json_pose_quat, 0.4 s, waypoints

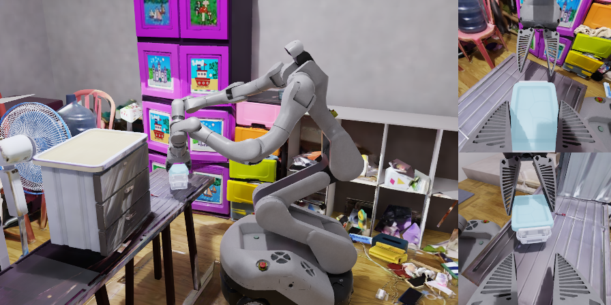R 556 -144 78, -3 67 -74, 100 4 -1, 77. L 542 -30 104, 9 -63 -77, -99 -16 1, 96. Base. Camera 328 1826 862, -2 -94 -34, -100 2 0
{"right": {"position": [0.556, -0.144, 0.078], "rotation": [0.261, -0.649, -0.672, -0.245], "gripper": 0.077}, "left": {"position": [0.542, -0.030, 0.104], "rotation": [0.225, 0.717, -0.608, 0.256], "gripper": 0.096}, "base": [0.000, 0.000, 0.000]}

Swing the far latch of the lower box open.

{"right": {"position": [0.553, -0.113, 0.053], "rotation": [0.272, -0.636, -0.682, -0.238], "gripper": 0.076}, "left": {"position": [0.548, -0.015, 0.096], "rotation": [0.232, 0.690, -0.639, 0.248], "gripper": 0.085}}
